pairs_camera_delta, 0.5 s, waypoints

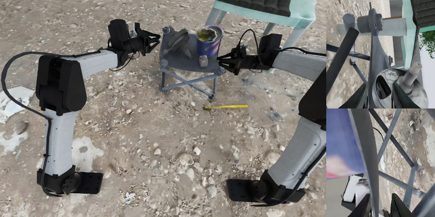R 256 -217 563, -95 -16 28, 14 57 81, 21. L -28 -333 596, 85 -41 33, 17 -38 -91, 26. Camera 573, 0 -45 -90

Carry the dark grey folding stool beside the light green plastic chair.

R: position x=+59 y=+13 z=-57 rotation rx=+2.0 ry=+2.7 rz=+6.5 grip=-1 | L: position x=-57 y=+5 z=-34 rotation rx=-0.3 ry=-1.2 rz=-2.9 grip=+1
